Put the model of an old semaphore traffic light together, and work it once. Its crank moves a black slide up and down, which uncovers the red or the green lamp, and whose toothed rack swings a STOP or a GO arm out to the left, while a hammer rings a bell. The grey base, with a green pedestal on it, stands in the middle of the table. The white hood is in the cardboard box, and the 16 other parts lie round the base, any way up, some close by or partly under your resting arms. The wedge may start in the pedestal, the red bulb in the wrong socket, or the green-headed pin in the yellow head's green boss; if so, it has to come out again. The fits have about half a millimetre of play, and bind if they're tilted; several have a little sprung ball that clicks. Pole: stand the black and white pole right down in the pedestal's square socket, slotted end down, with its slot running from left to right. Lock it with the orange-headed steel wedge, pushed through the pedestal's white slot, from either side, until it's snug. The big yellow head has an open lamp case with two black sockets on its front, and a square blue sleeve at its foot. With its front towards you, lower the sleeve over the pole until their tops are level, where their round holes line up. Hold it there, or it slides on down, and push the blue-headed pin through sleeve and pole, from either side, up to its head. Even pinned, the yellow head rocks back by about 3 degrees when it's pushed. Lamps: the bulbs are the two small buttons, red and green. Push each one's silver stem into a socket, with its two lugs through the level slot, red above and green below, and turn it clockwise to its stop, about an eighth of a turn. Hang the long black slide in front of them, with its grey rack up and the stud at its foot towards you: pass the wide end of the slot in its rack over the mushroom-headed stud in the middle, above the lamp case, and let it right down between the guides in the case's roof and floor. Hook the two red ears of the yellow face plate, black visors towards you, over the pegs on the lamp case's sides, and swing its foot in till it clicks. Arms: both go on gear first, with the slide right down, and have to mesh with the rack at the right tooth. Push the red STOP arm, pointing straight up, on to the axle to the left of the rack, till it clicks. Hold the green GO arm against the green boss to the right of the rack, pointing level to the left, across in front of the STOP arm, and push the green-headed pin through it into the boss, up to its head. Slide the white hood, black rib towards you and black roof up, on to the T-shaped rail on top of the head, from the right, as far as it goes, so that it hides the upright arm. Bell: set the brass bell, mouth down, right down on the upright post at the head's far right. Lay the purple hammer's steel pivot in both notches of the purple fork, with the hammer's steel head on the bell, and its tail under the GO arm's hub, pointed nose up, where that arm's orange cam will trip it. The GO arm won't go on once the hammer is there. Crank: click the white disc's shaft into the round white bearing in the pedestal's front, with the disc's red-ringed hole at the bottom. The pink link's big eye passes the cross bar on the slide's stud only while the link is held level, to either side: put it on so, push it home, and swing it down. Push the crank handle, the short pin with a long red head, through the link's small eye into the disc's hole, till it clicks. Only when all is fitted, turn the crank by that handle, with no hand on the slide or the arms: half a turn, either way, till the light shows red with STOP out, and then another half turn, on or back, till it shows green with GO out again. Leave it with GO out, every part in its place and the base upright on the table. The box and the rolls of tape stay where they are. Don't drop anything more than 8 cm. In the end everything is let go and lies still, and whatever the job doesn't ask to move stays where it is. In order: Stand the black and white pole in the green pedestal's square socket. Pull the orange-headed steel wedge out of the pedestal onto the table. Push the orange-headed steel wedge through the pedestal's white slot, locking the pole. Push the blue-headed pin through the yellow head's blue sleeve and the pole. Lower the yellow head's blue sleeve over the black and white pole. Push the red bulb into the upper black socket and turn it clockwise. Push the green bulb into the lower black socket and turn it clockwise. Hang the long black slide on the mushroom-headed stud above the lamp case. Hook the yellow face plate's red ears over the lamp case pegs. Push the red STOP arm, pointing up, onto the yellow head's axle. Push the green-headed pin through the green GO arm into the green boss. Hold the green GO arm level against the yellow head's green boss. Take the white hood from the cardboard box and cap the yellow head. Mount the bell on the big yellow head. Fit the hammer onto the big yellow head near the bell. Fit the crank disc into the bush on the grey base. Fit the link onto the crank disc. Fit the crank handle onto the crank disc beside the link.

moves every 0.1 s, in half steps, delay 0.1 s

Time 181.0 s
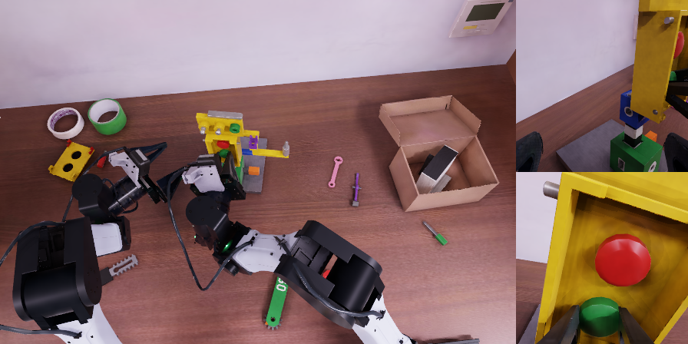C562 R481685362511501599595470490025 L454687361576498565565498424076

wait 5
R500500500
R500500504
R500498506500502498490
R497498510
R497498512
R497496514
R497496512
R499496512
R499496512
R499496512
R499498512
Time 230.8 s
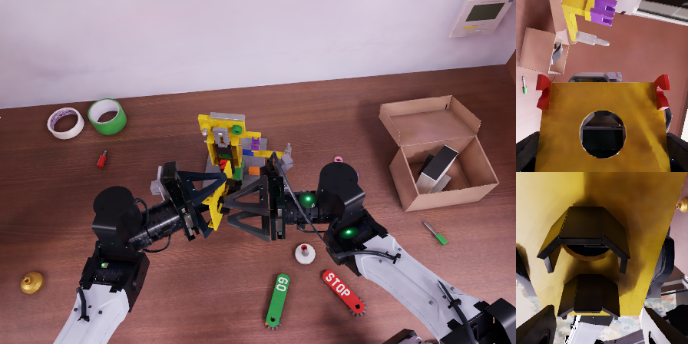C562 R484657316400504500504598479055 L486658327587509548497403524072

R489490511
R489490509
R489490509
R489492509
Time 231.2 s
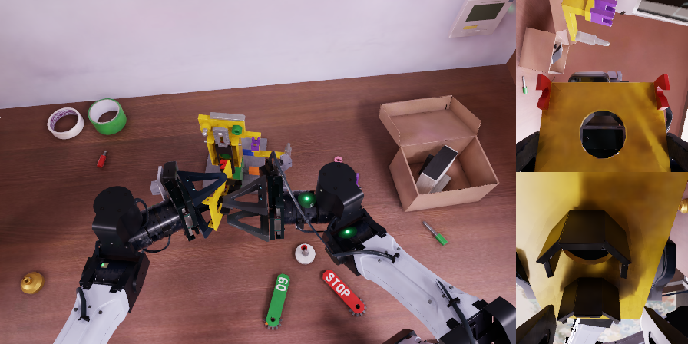C562 R484657317400504500503598479055 L486658327587509548497403524072

R492494505
R494498504
R496498502
hold
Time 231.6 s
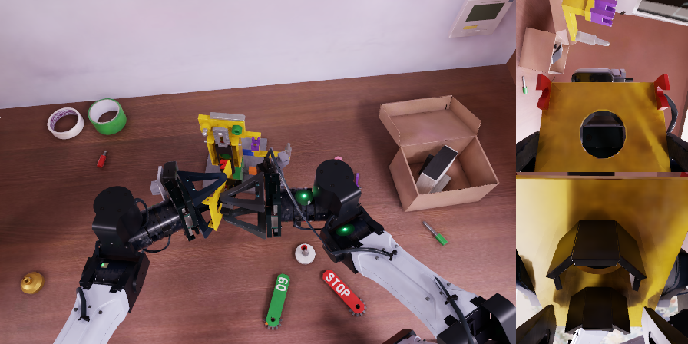C562 R483656318400503501503598479055 L486658327587509548497403524072

hold
R500498500500500500460
R500500500500500500460
R500500498500500500466
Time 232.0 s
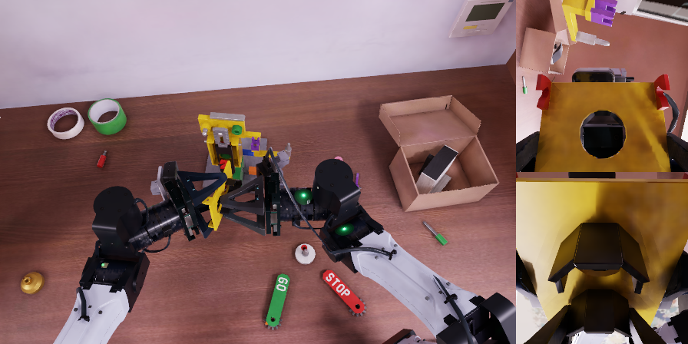C562 R483656318400503501503598479032 L485658327587509548497403524072

R500500498500500500469
R500500500500500500469
R500500500500500500469
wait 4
L500500500500500500514
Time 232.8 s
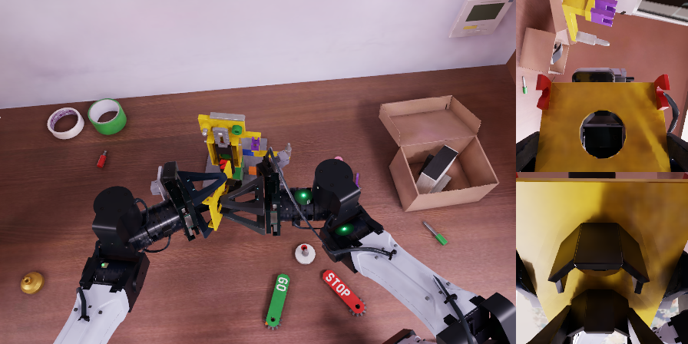C562 R483656318400503501503598478032 L485658327587509548497403524072

L500500500500500500512
L500500500500500500511
hold
hold
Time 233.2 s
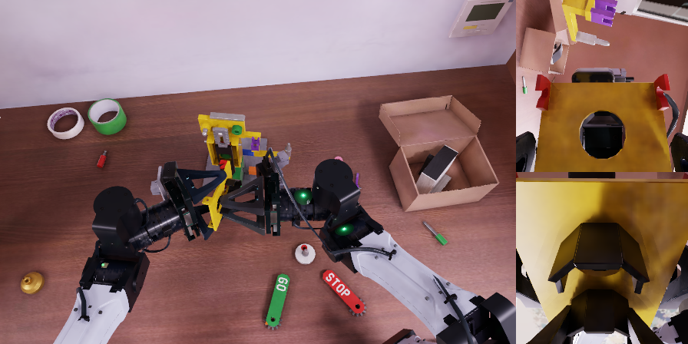C562 R483656318400503501503598478032 L485659327587509548497403524084

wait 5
L494498498
L488498495
L475498488
L469494480
L462486470506504500500
L456480463510506501500
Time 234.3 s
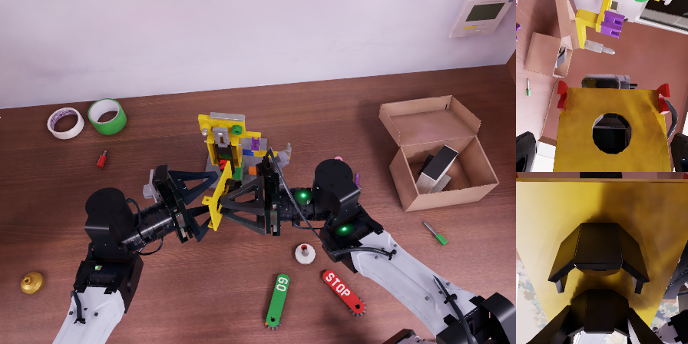C562 R483656318400503501503598478032 L480660326586511550497404527084

R489508509502508494490 L455486475523506509500
R479516521505516490490 L461494488537506518500
R457534539513532477490 L465504510556506534500
R446550557520546465490 L468510528571504544500
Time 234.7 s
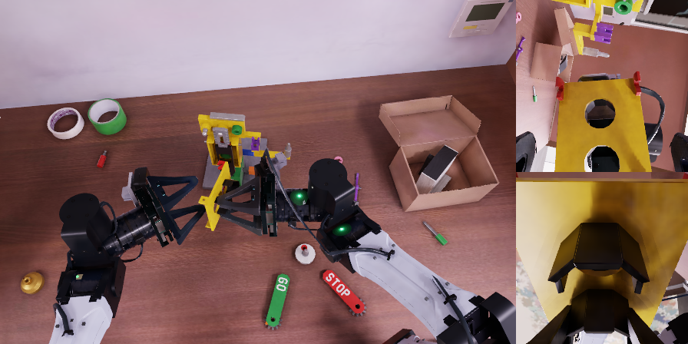C562 R480659319401510506508597475032 L472659326584510553503401514084

R448566565531552452490 L467514542581504551500
R460574570542556442490 L467506550589502556500
R478574563548552435490 L465500552593502558500
R493574556550548429490 L465496554595500558500
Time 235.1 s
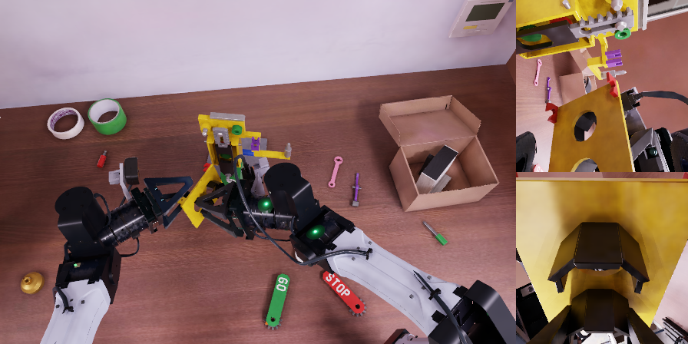C562 R470672324411536528532593481032 L466666333582512557528406479084

R509564547555540423490 L462492558595500558500
R520556539555534421490 L462492558593498558500
R529542542555530419490 L462492560593498558500
R535534546557530419490 L462492560592498560500
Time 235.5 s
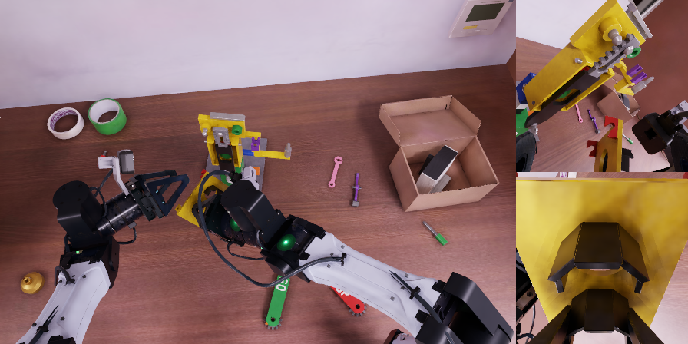C562 R470684326436559549565576493032 L460669342578507562551435443084

R538520558557532421490 L462494560591498558500
R540514567557534421490 L462494558589498558500
R542502569559536423490 L469492546571498546500
R544494561559536423490 L478490537558500538500
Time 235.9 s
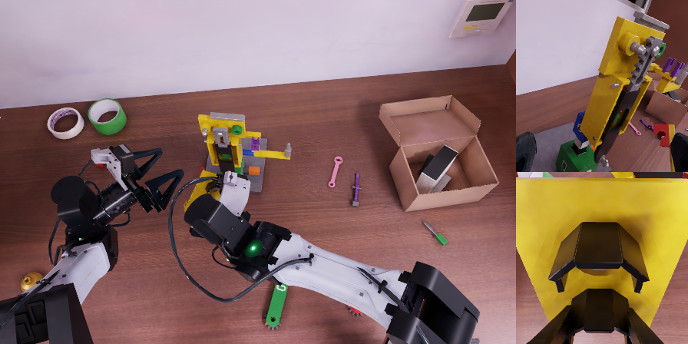C562 R472688334468562572588547500032 L454672351575502566564478427084

R545484549557536423490 L487482521541500525500
R541476543555534423490 L493478514525502516500
R541472547546530437490 L496476508515502509500
R541472551537526448490 L496476508512502507500
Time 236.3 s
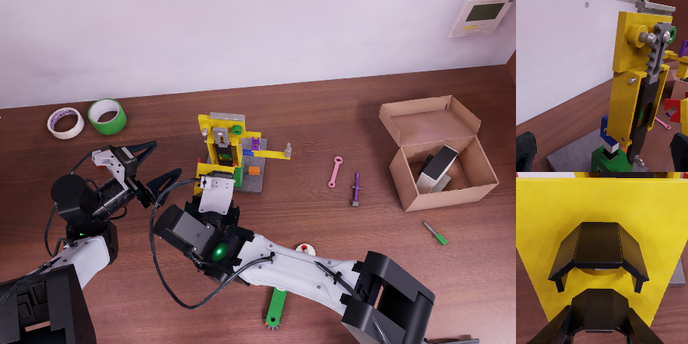C562 R475687341498547588599514495032 L453672353575500566566494425084

R537476546524518463490 L496478508510502505500
R531480544515512477490 L496478508510502503500
R526488532509508485490 L498482506506502502500
R525496524505508488490 L500492502
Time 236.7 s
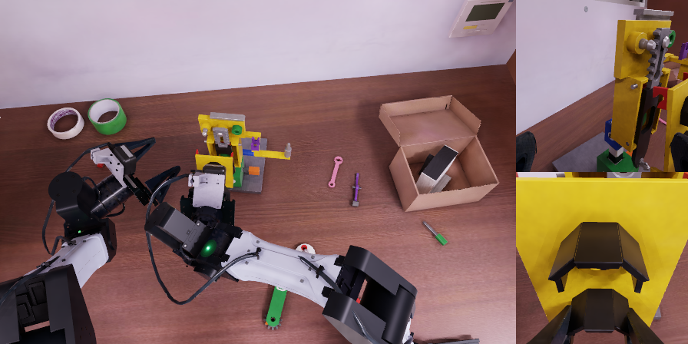C562 R477684346507538592600504491032 L453670353576499565565498424084

R519502513503506490490
R515502511502506492490
R515502511502506494490
R515502511502506494490
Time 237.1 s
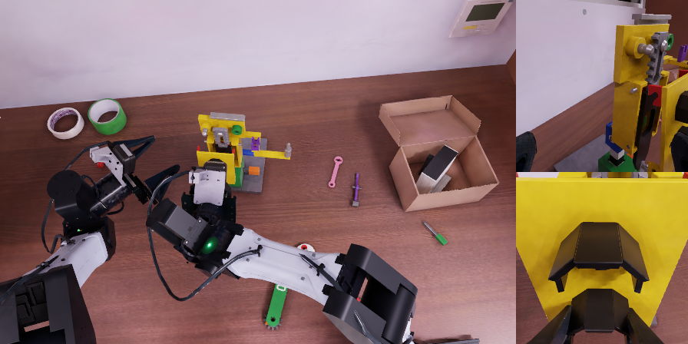C562 R477683346508538592600502491032 L453670353576499565565499424084

R513502509502506494490
R510502507
R506500502
hold
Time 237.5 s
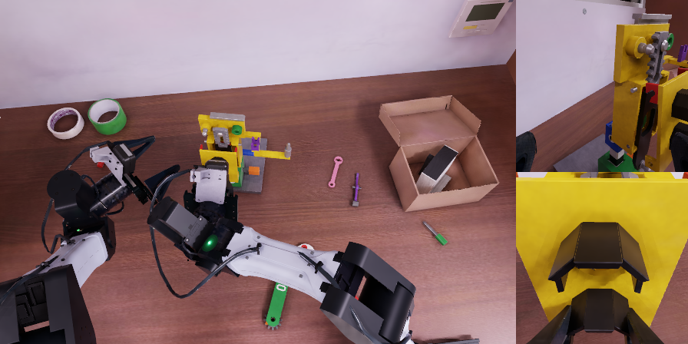C562 R479684347511536592599500488032 L453670353576499565565498424084

hold
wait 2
R502500506
R503502510
R503502512
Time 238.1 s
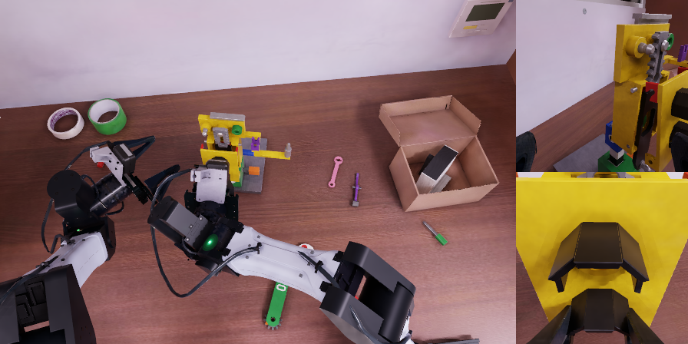C562 R480684348512536592599499488032 L453670353576499565565498424084

R501502512
R497504510
R496504508
R494506504
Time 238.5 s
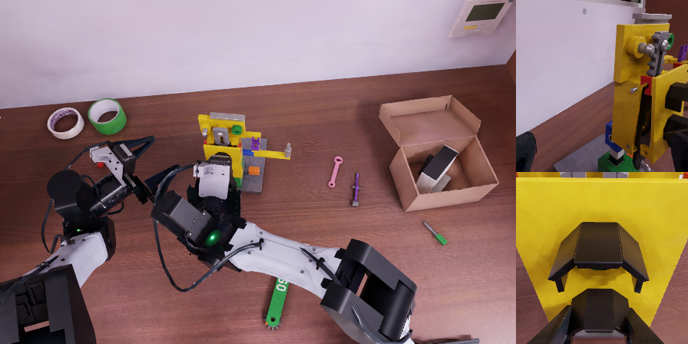C562 R481683350513536593599499487032 L453670353576499565565498424084

R492506502
R492506502
R492506502
R492506502
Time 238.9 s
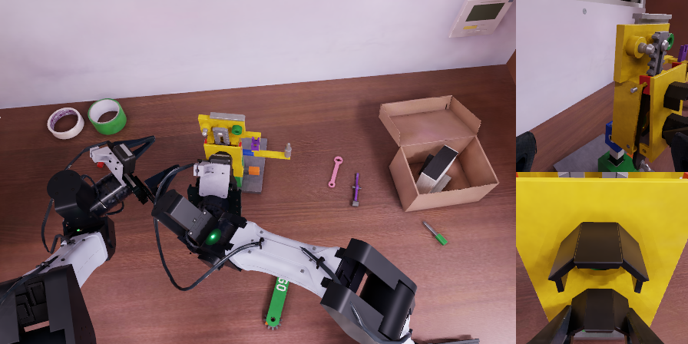C562 R481683350513535593599499487032 L453670353576499565565498424084

R492506500
R494504500
R496502500
hold
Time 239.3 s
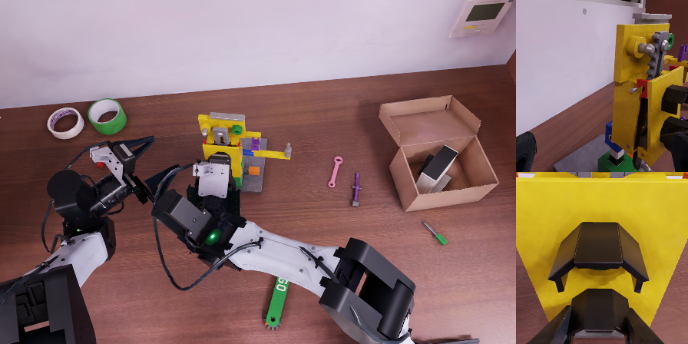C562 R480684350512536592599499488032 L453670353576499565565498424084

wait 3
R500498502
R500498506
R502498508502502502490
R501500512
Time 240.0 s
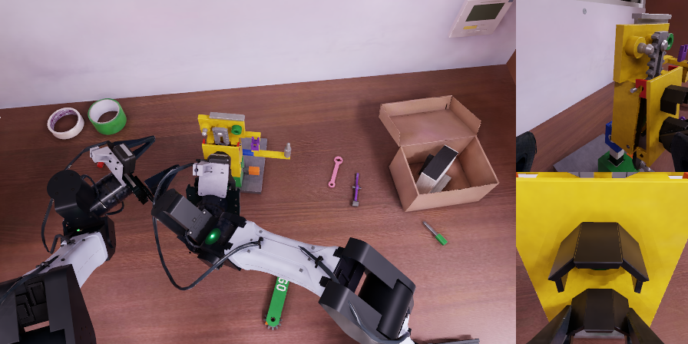C562 R480684351511536593599500488032 L453670353576499565565498424084

R501504510
R502504508
R502506506
R502506506
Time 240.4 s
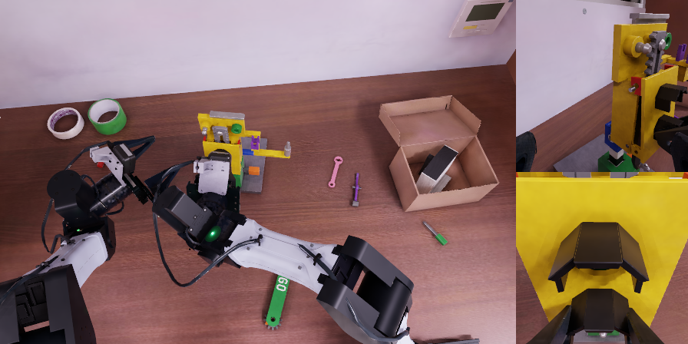C562 R480684352512536593599501487032 L453670353576499565565498424084

R502508506
R502510506
R504512504
R504512502
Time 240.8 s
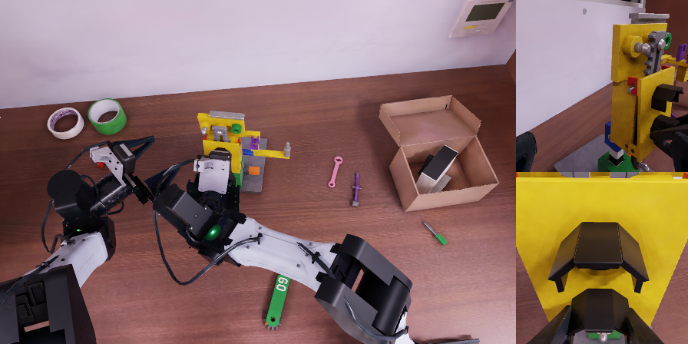C562 R480684353512535593599502487032 L453670353576499565565498424084

R504512502
R504512500
R504510500
R504510500
R504510500
R504510500
R504510500
R504508498
R502508498
R502508496
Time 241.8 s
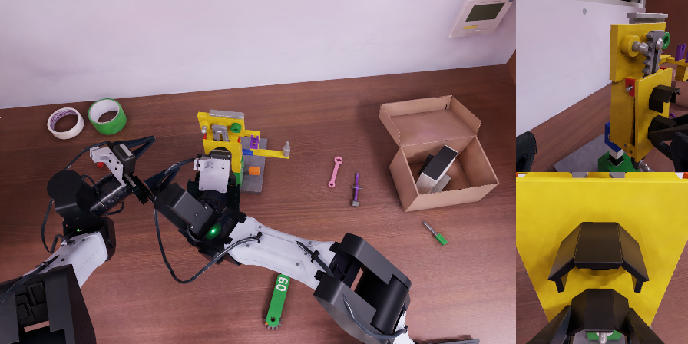C562 R480685354511536593599501487032 L453670353576499565565498424084

R502508498
R502506498
R502504498
R502504498
R502504498
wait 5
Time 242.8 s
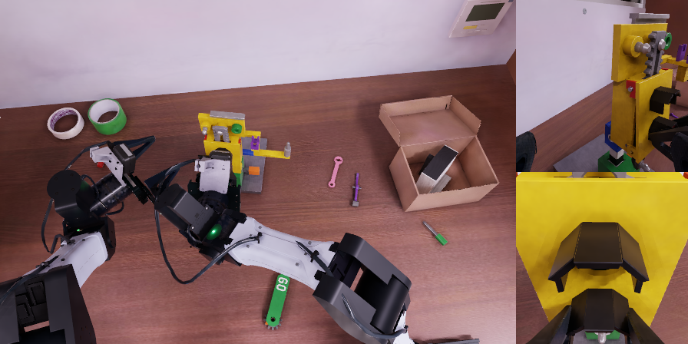C562 R480685354512535593599501487032 L453670353576499565565498424084

R500502502502498498490
R500502504504498498490
R502502506504498496490
R502500508506498496490
R501500510506498498490
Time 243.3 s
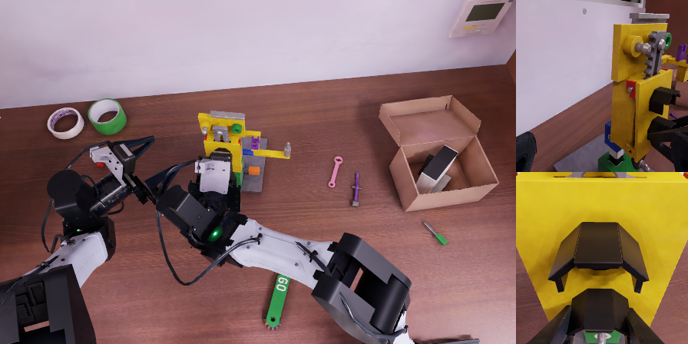C562 R480686354512532594599501487032 L453670353576499565565498424084

R501500512506498496490
R501500512506500496490
R501500512508500496490
R501500512508500496490
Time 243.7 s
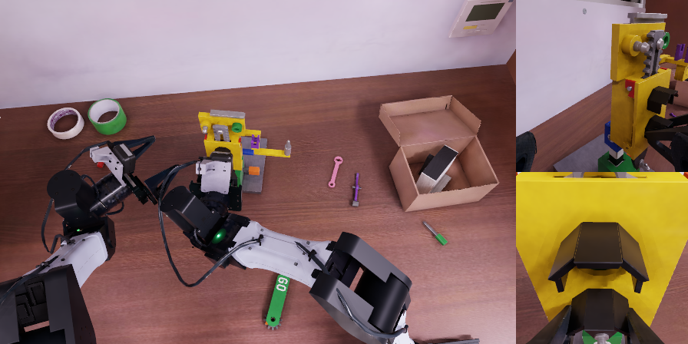C562 R481686356511528595599501488032 L453670353576499565565498424084

R501500510506500496490
R502500508
R500500504
hold
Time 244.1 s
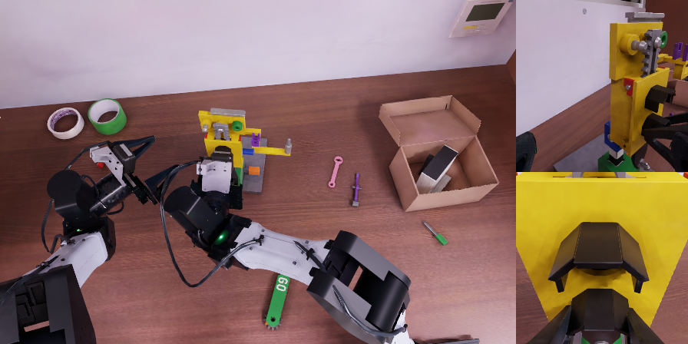C562 R481686356511526596599500489032 L453670353576499565565498424084

R500500504
R500500504
hold
hold
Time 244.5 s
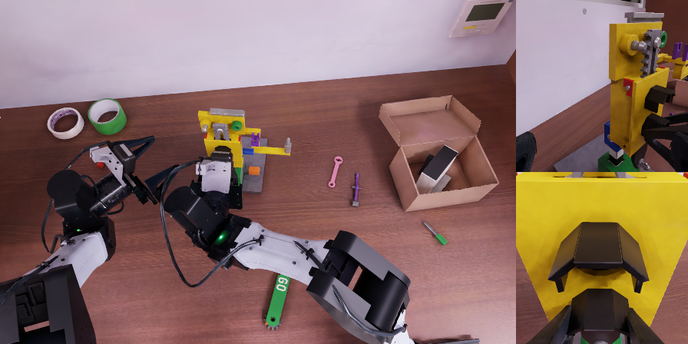C562 R481686356511526596599500489032 L453670353576499565565498424084

hold
R498500500500500500514
R494500498500500500513
R494500498500500500511
